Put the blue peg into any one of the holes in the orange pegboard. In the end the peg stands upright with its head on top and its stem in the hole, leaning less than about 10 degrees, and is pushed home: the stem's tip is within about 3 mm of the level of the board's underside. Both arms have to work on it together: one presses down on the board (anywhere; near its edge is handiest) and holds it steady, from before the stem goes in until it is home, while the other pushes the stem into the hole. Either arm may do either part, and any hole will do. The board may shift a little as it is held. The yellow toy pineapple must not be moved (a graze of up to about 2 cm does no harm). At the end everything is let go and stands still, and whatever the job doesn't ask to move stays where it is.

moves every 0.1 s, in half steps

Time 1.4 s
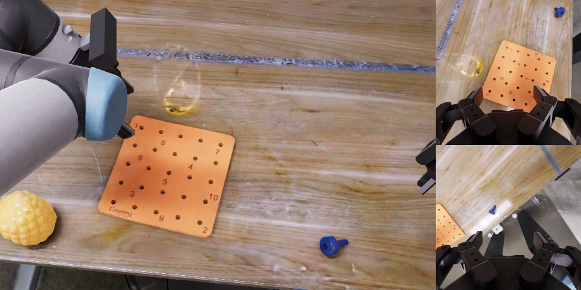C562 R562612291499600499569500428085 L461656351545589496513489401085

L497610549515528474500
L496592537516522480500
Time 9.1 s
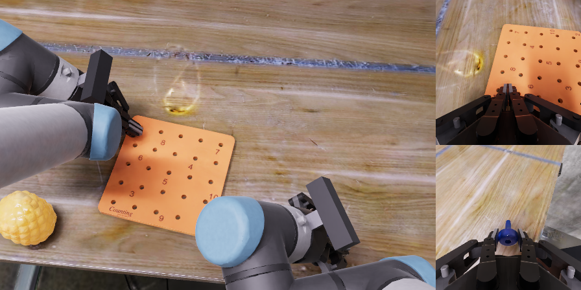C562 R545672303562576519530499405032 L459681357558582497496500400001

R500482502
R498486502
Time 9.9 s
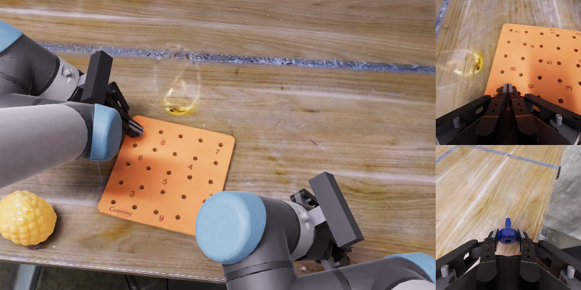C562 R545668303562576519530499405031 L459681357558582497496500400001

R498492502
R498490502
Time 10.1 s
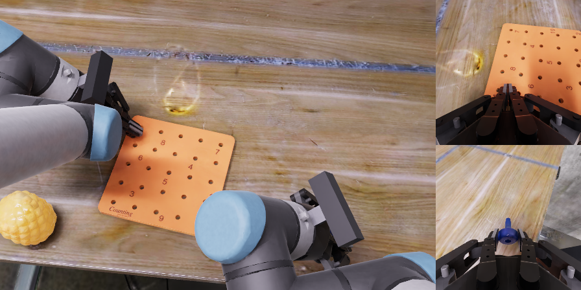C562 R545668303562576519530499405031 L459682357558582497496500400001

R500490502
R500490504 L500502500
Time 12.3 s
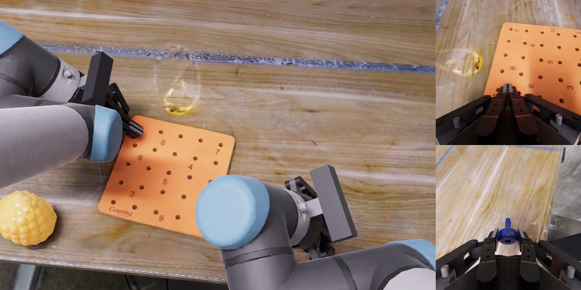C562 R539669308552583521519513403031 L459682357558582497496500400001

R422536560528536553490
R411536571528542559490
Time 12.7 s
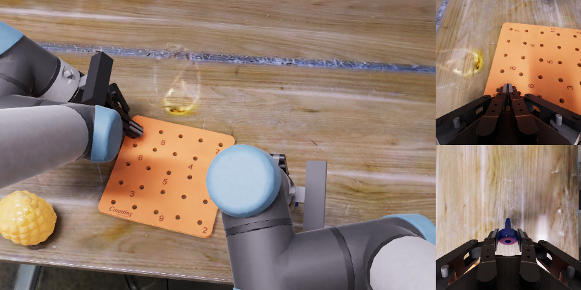C562 R522674321525593527485531406031 L459682357558582497496500400001

R390514584521548570490
R390506582517546573490
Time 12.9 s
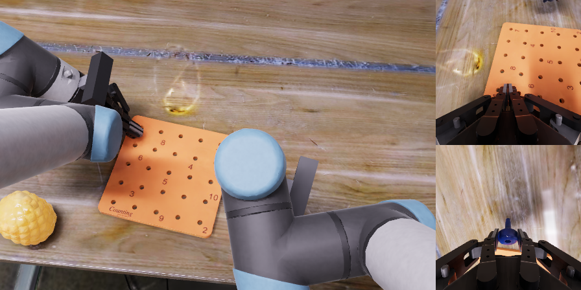C562 R511675328508595531465532412031 L459682357558582497496500400001

R393496577511544571490
R401488570507538568490
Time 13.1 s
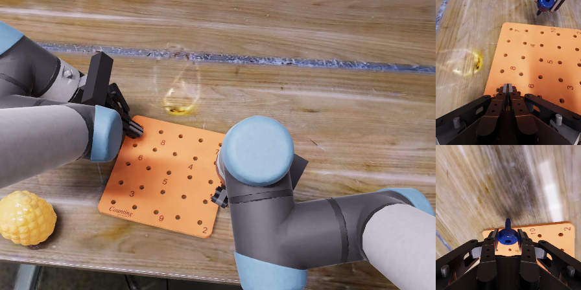C562 R501674335491593534447525419031 L459682357558582497496500400001

R412482563502534560490
R425482552499528552490
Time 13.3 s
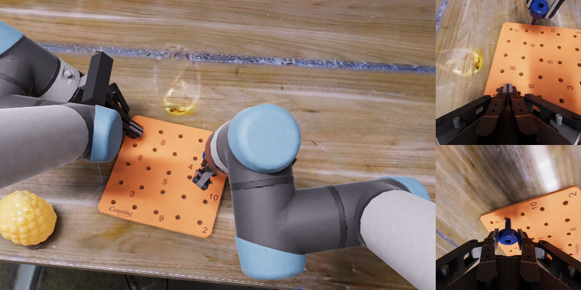C562 R493672340477590537436514425031 L459682357558582497496500400001

R438482542498522544490
R457486531497516534490
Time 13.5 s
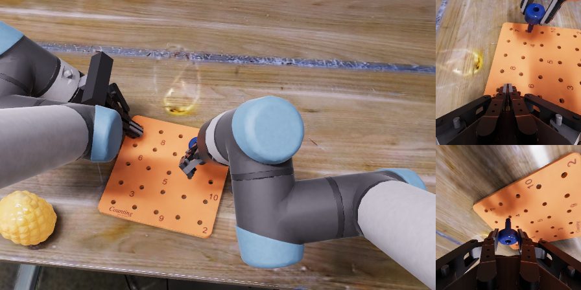C562 R488670344468586538430505429031 L459682357558582497496500400001

R474492519498510520490
R491500509497506508490
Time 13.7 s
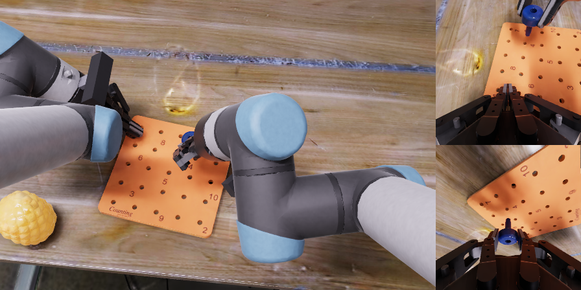C562 R485669345464585539427500431031 L459682357558582497496500400001

R500504504
R502506502
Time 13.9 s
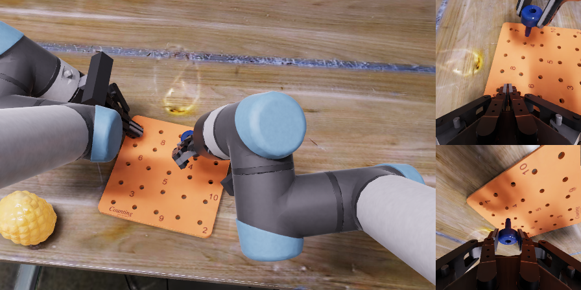C562 R485669346463585539427500432031 L459682357558582497496500400001

R502506500
R502506500
R502504500
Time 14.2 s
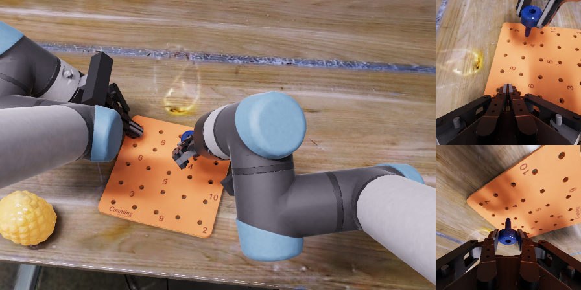C562 R485669346463585539427499432031 L459682357558582497496500400001

R502504500
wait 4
L500502500
L500504500
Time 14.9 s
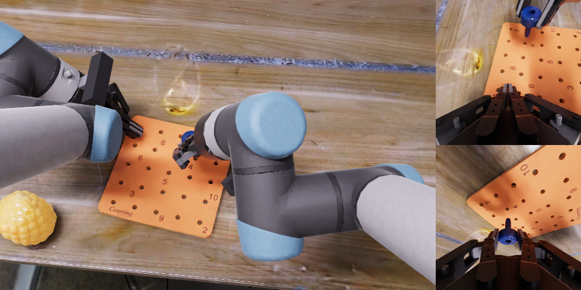C562 R485669346464585538427499432031 L459682357558582497496500400001

L500504500
L500504500
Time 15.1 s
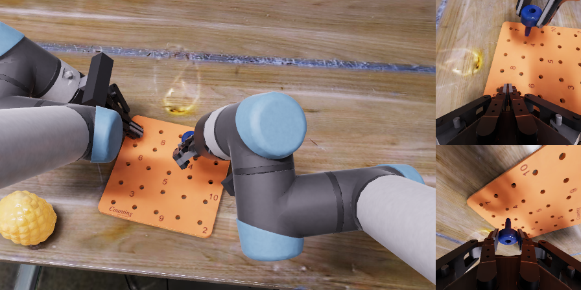C562 R485669346464585538427499432031 L459683357558582497496500400001

hold
hold
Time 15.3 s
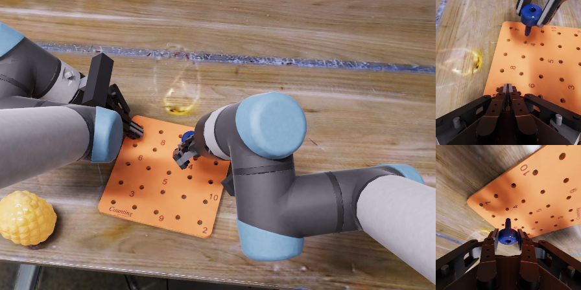C562 R486669346464585538427499432031 L459683357558582497496500400001

hold
hold
L500502500
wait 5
L500502500
L500504500
hold
hold
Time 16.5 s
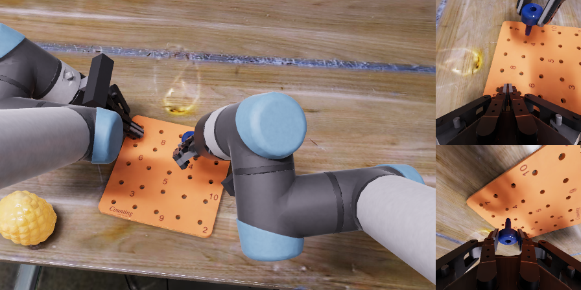C562 R486669346464585538427499432031 L459683357558582498496500400001

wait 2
R504506500
R506514499
R508518497
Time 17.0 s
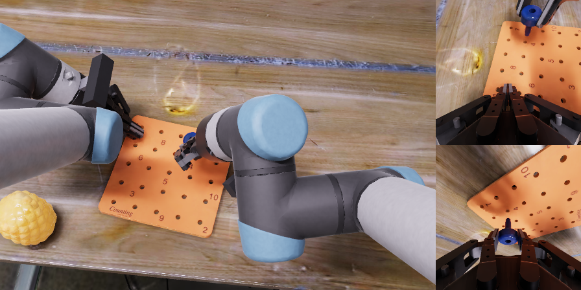C562 R486671346464585538427499432031 L459683357558582498496500400001

R504512498
R502510498
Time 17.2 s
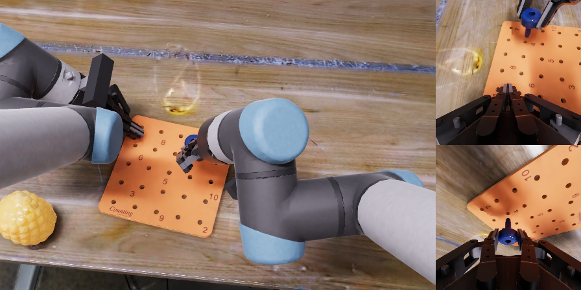C562 R487672345464585538427499432031 L459683357558582498496500400001

R500510500
R500514500
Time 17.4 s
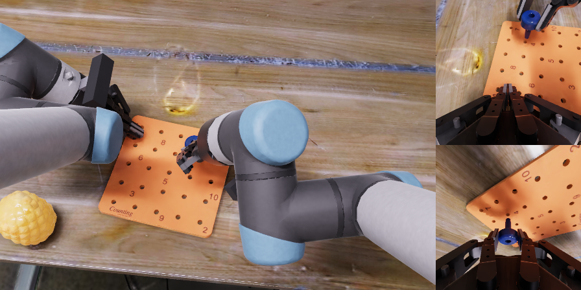C562 R487673345464585538427499432031 L459683357558582498496500400001

R500510500
R500510500
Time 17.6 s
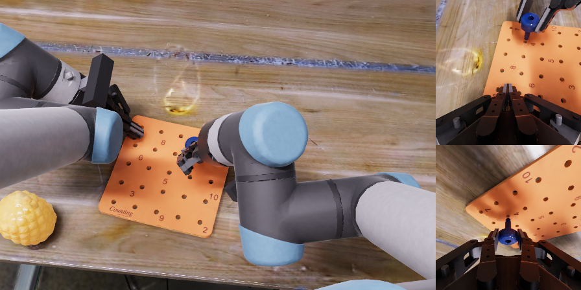C562 R487674345464585538427499432031 L459683357558582498496500400001

R500508500
R498506500
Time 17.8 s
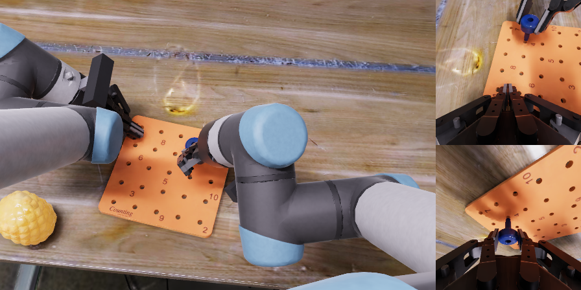C562 R487674345464585538427499432031 L459683357558582498496500400001

R498504500
R498504500
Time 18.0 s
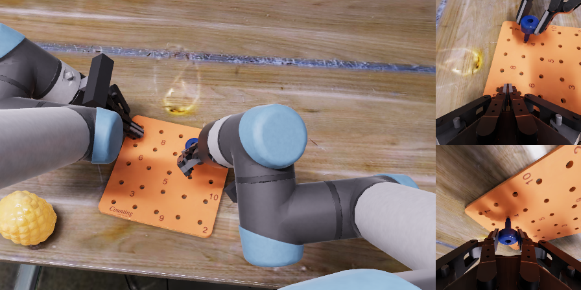C562 R487675345464585538427499432031 L459683357558582498496500400001

R500506500
R500506500
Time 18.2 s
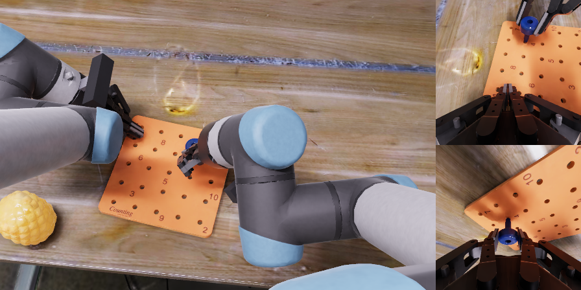C562 R487675345464585538427499432031 L459683357558582498496500400001

R498506500
R498504500
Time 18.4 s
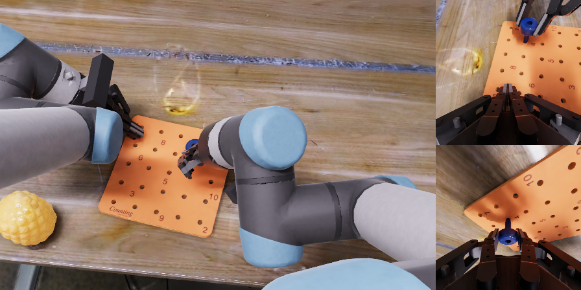C562 R487676345464585538427499432031 L459683357558582498496500400001

hold
R498502500
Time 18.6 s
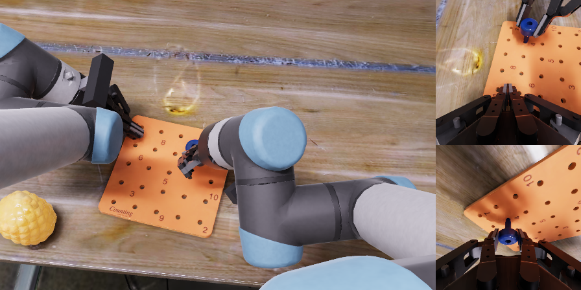C562 R487676345464585538427499432031 L459683357558582498496500400001

R498504500
R498504500
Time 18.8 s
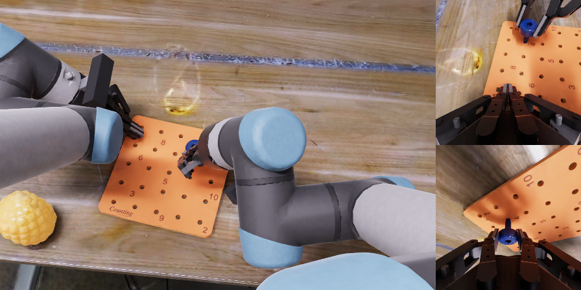C562 R487677345464585538427499432031 L459683357558582498496500400001

R498504500
R498504500
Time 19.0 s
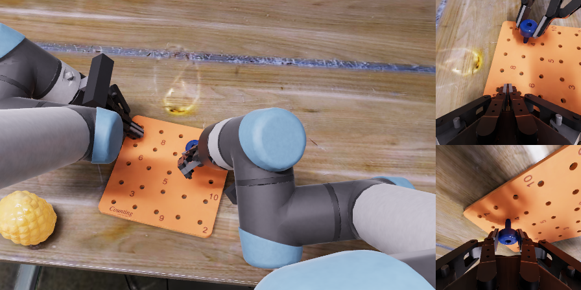C562 R487677345464585538427499432031 L459683357558582498496500400001

R498506500
hold
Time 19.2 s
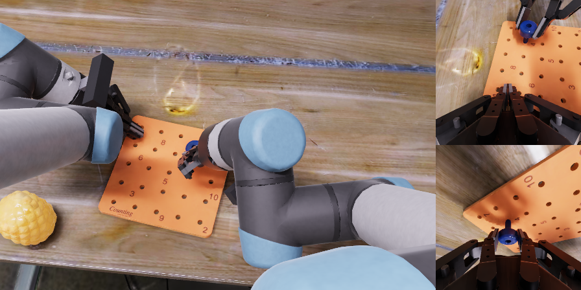C562 R487677345464585538427499432031 L459683357558582498496500400001

R500504500
R500504500
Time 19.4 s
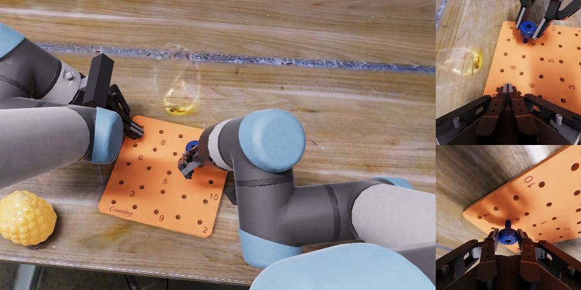C562 R487678345464585538427499432031 L459683357558582498496500400001

R498506500
R498504498
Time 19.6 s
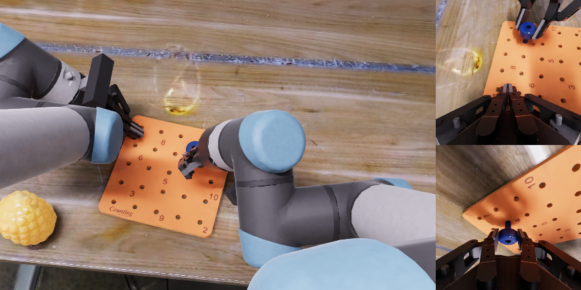C562 R487678345464585538427499432031 L459683357558582498496500400001

hold
hold
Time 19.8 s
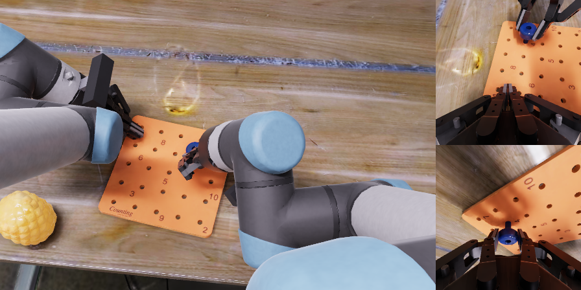C562 R487679345464585538427499432031 L459683357558582498496500400001

hold
hold
R498500500502500500523
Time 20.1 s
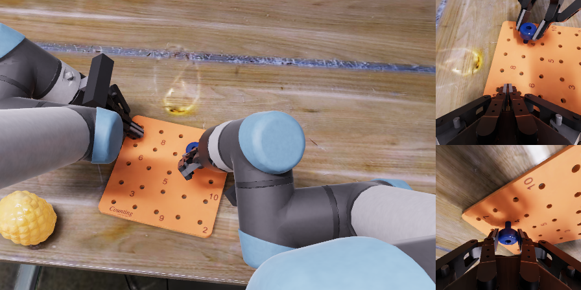C562 R487679345464585538427499432031 L459683357558582498496500400001

R498500500502500500523
R500500500500500500523
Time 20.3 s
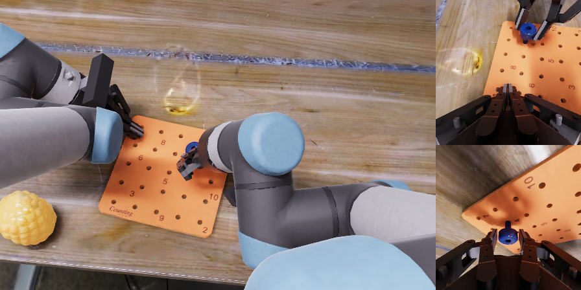C562 R487679345464585539427500432044 L459683357558582498496500400001

R500500500500500500517
hold
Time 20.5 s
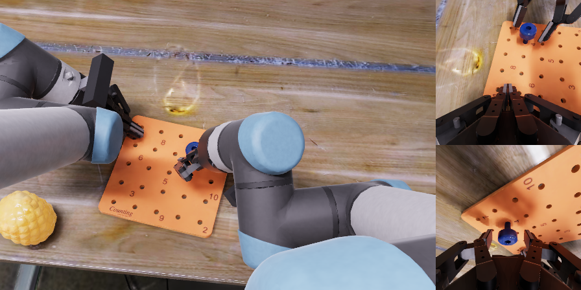C562 R487679345464585539427500432054 L459683357558582498496500400001

hold
hold
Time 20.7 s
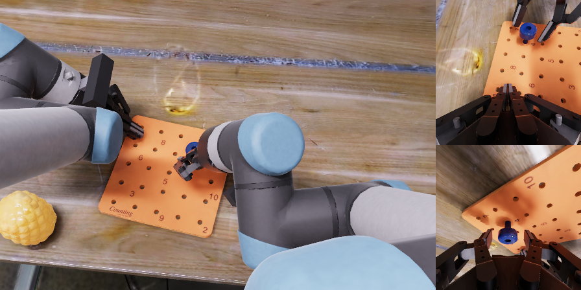C562 R487678345464585539427500432054 L459683357558582498496500400001

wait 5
R500494500 L500496498
R500488500 L500490498
R500478500500500500509 L500484498
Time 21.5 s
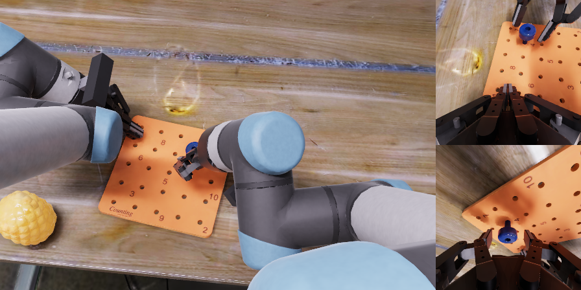C562 R487678345464585539427500432054 L459683357558582497496500400001

R500472502500500500509 L500480500
R500466502500500500515 L500476502
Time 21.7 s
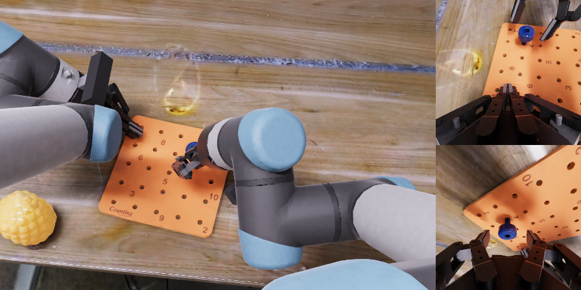C562 R487676345464585539427500432062 L459682357558582497496499400001

R500464502500500500507 L500476504
R500464502500500500513 L500474504
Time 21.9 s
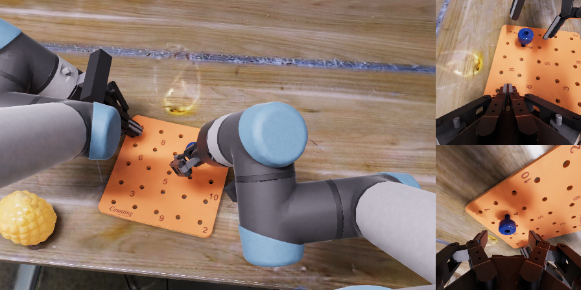C562 R487673345464585538427499432069 L459680357557582497496499400001

R500464504502500500507 L500474504
R500464504502500500513 L500472504
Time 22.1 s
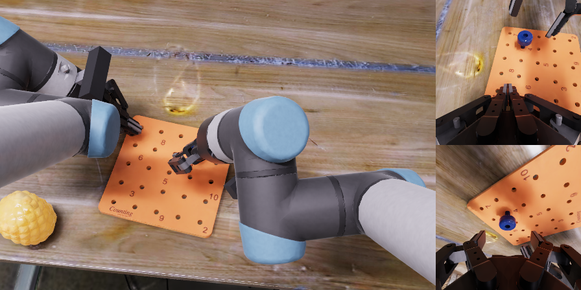C562 R487670345464585538427499432076 L459678357557582497496499400001

R500464504502500502507 L500474504
R500468502500500502509 L500474504
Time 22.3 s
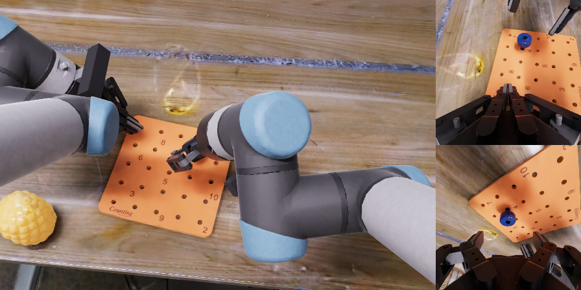C562 R487667345463585538427499432082 L459677357557582497496499400001

R500474502 L500474504
R500484502 L501480506
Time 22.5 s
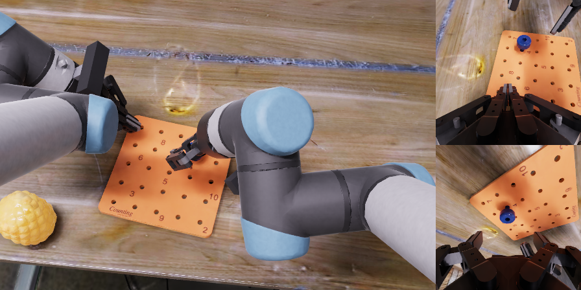C562 R487666345463585538427499432085 L459676357557582497496499400001

R500490504 L501486506
R500494504 L500492504
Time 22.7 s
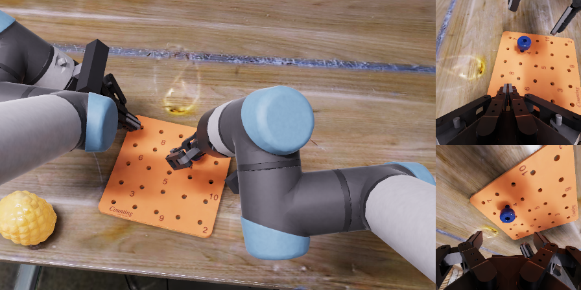C562 R487665345463585538427499432085 L459675357557582497496499400001

R500494504 L500492504
R500494502 L500492504
R500494502 L500494502
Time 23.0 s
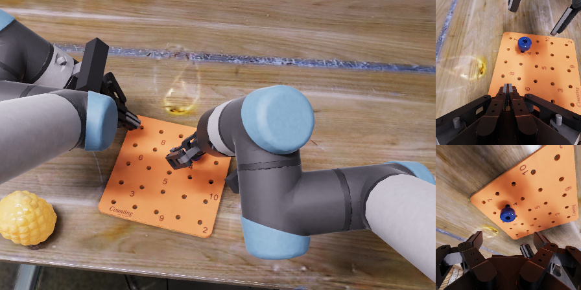C562 R487665345463585538427499432085 L459674357557582497496500400001

R500496502
hold
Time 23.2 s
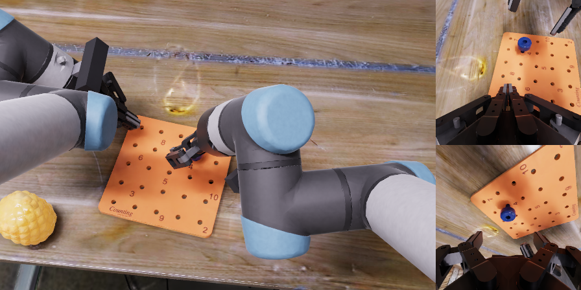C562 R487665345463585539427499432085 L459674357557582497496500400001

hold
hold
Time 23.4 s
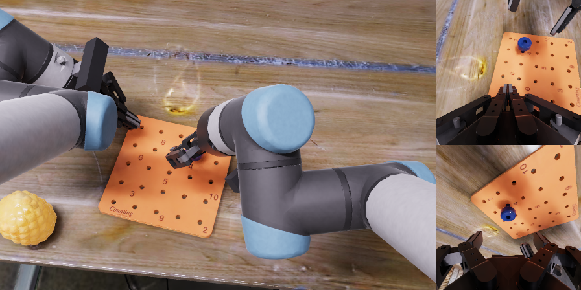C562 R487665345463585539427499432085 L459674357557582497496500400001

hold
hold
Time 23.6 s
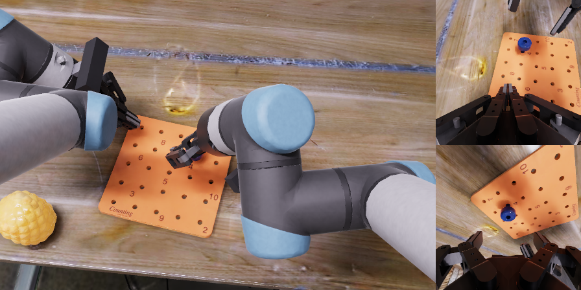C562 R487665345463585539427499432085 L459674357557582497496500400001

hold
hold
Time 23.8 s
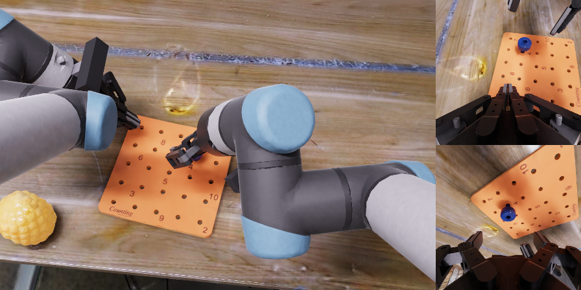C562 R487665345463585539427499432085 L459674357558582497496500400001

hold
hold
